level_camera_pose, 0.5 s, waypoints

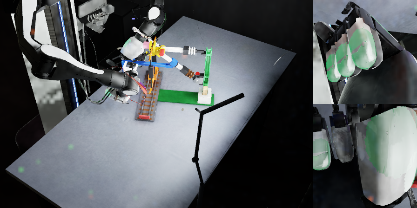R -110 957 1132, 51 33 79, 64 -76 -10, 11, tips 34 90 71, 35 54 74, 22 75 8, 38 73 -4, 53 71 -16. L -102 995 1303, -29 76 59, -61 33 -72, 33, tips 26 -103 79, 26 -43 81, 19 -74 16, 36 -73 4, 52 -73 -7. Camera 1044, 0 70 71, 100 0 0
R473739533551533579564424490011t500500500i500500500m500500500r500500500l500500500 L475749576471576559439533428033t500500500i500500500m500500500r500500500l500500500

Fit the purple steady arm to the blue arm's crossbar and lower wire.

R473738533558524578542409496000 L475749576471576559439533428039t500501500
